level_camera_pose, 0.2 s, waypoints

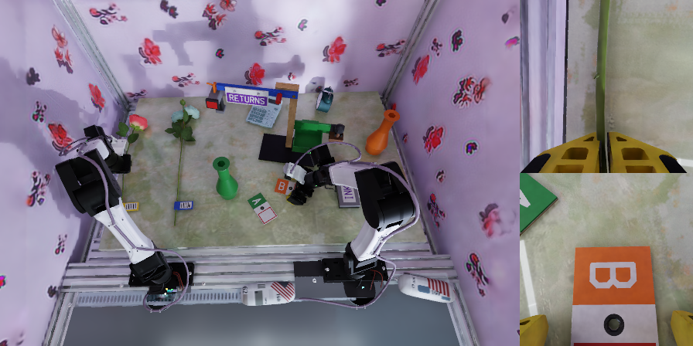R 98 924 483, -60 78 16, 27 1 96, 80. L -538 917 566, -10 95 28, 99 8 8, 4. Camera 942, -2 86 51, 100 2 0
R525731371440578516527501596080 L365729392490595528599508508004

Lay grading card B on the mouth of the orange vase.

R524733371442580517529501596080 L365729392490595529599508508000
